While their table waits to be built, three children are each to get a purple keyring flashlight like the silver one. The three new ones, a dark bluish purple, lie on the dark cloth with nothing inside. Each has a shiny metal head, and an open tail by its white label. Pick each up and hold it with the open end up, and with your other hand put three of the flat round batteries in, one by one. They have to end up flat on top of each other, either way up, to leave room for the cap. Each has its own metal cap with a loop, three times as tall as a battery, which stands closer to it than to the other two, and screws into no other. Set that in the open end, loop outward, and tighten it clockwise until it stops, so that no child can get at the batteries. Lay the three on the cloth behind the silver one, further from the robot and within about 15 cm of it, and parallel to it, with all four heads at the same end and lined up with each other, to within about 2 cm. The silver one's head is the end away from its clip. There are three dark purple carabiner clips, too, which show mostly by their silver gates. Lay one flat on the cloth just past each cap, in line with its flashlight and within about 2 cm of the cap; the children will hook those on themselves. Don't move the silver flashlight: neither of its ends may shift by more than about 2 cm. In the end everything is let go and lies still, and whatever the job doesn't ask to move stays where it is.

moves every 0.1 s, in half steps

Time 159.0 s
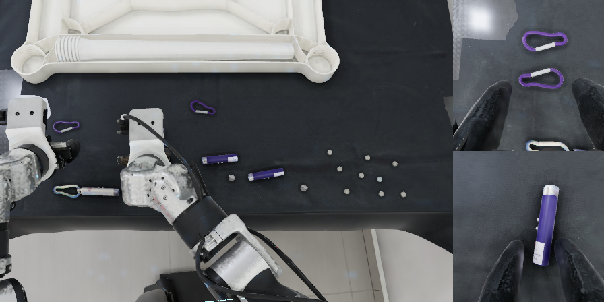C575 R474682300496589546600500509025e510634249 L433674302496588548600500508054e434630238

R508504503
R508504503
R506504503
R506504501
R504502500
hold
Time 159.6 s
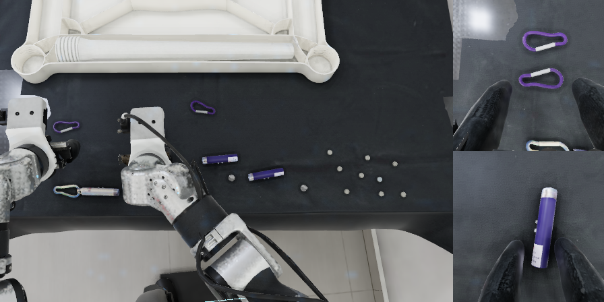C575 R475682300496588546600500508025e510634249 L433674302496588548600500508054e434630238

R502502498
R502502498498498500484
R502502500498498500484
R500502498498498500491
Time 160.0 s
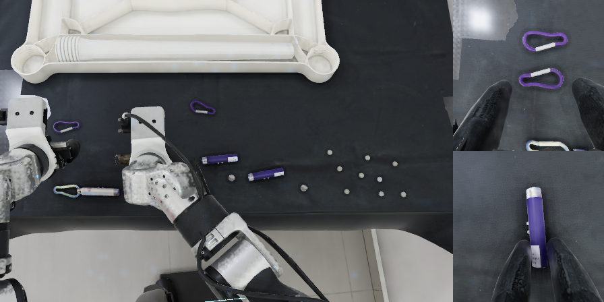C575 R475682301496589546600500509013e511634250 L433674302496588548600500508054e434630238

hold
hold
hold
R500502500500500500487
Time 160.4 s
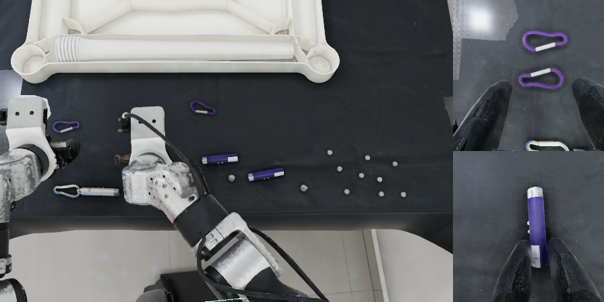C575 R475682301496589546600500509013e511634250 L433674302496588548600500508054e434630238

R502502500500500500487
R500500500500500500488
R500500498500500500488
R502502498500500500488
R502494500
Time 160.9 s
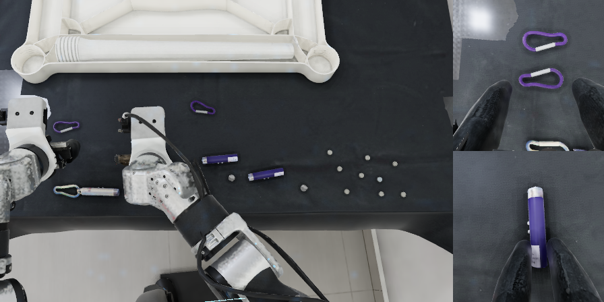C575 R475682301496589546600500509013e511634250 L433674302496588548600500508054e434630238

R500488500
R500478500
R496466502
R490456503
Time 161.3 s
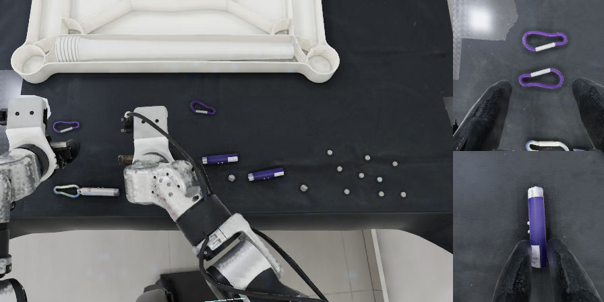C575 R477681300499589545600497509013e511634249 L433674302496588548600500508054e434630238

R487460505504500504490
R484472504503498506490
R484478504503498506490
R483480506505498507490
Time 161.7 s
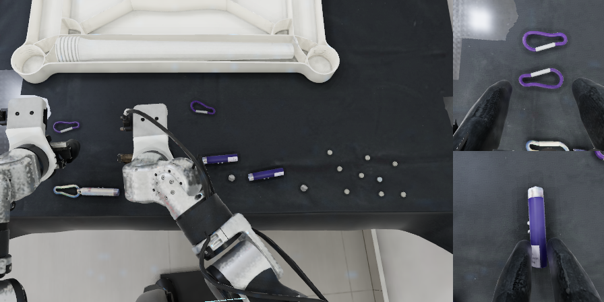C575 R477679300499590544600497509013e511634249 L433674302496588548600500508054e434630238

R485480507505500507490
R485482507506500505490
R487486505
R492492503
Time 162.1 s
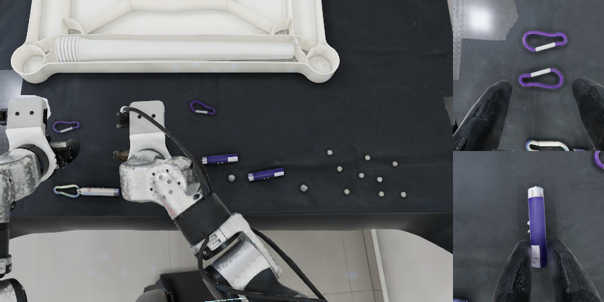C575 R476677301497589546600499508013e510634249 L433674302496588548600500508054e434630238

R496498500
hold
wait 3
R504498498500484500490
R506496497500468500490
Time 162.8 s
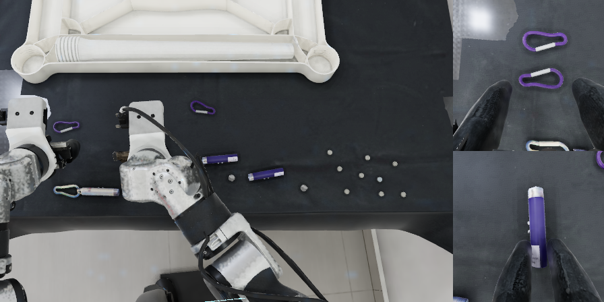C575 R476676300495589546599499513013e511634250 L433674302496588548600500508054e434630238

R507494495500454500490
R507496493500450500490
R509498489500450500490
R507498487500450500490
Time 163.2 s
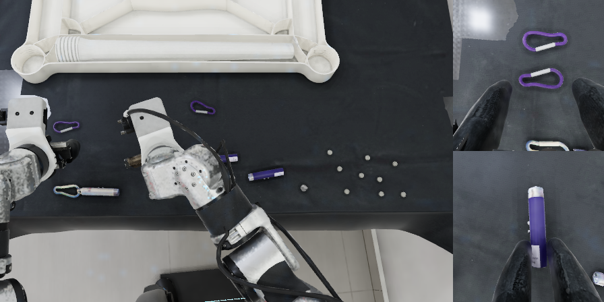C575 R477675300482588543592499539013e517636253 L433674302496588548600500508054e434630238

R507498487498452500490
R507498487498452500490
R505498486498452500490
R505496486500452500490
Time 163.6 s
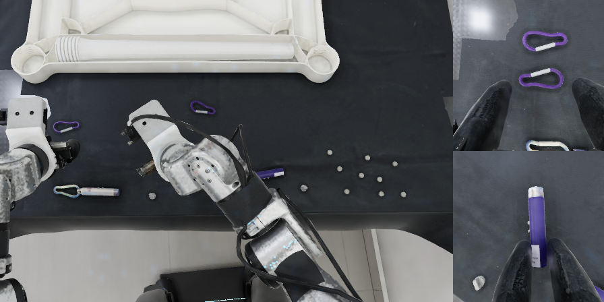C575 R479675299471589536577499563013e524635257 L433674302496588548600500508054e434630238

R505498486498452500490
R507498487498452500490
R507500489498452500490
R507500491500454502490
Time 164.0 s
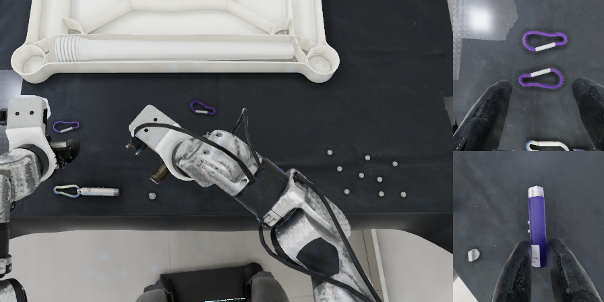C575 R480674297463589527559500581012e531631262 L433674302496588548600500508054e434630238

R507500493500454502490
R509500495500454502490
R511498495500454502490
R512498497502456502490
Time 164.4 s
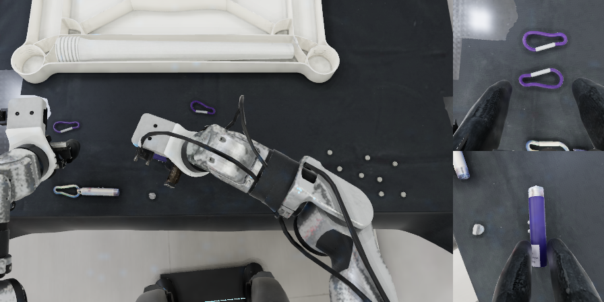C575 R481675294456589512530501595012e536624265 L433674302496588548600500508054e434630238

R512498499502456502490
R510496501502456502490
R512496505502456502490
R515498507502458502490
